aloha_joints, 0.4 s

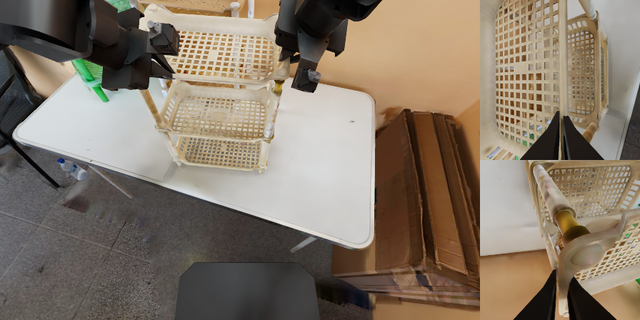R joints -101 27 97 -107 8 68 5, 569 -55 349, 41 23 -88, 7 95 29, 10. L joints 70 -54 -66 112 49 -42 -51, 532 152 341, 43 -46 -77, -84 10 -53, 3. Torso joints 40. Base. Camera 219 26 586, 50 0 -87, 0 -100 0
[1.214, -0.947, -1.149, 1.960, 0.847, -0.725, -0.898, 0.03, -1.768, 0.469, 1.692, -1.860, 0.142, 1.181, 0.084, 0.10, 0.040, 0.000, 0.000, 0.000]

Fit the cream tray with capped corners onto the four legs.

[1.205, -0.946, -1.150, 1.962, 0.837, -0.718, -0.897, 0.00, -1.762, 0.465, 1.701, -1.859, 0.148, 1.175, 0.085, 0.00, 0.040, 0.002, 0.001, 0.000]
